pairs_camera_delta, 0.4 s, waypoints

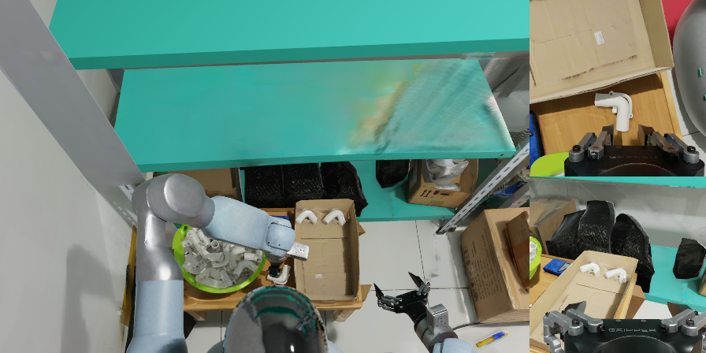R 353 283 1180, -22 -41 89, 96 -26 12, 104. L 39 301 1351, 3 49 87, -27 84 -47, 33. Camera 1428, -2 -50 -87

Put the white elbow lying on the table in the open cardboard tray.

L: position x=-12 y=+24 z=+56 rotation rx=+1.1 ry=-2.0 rz=+5.5 grip=+1
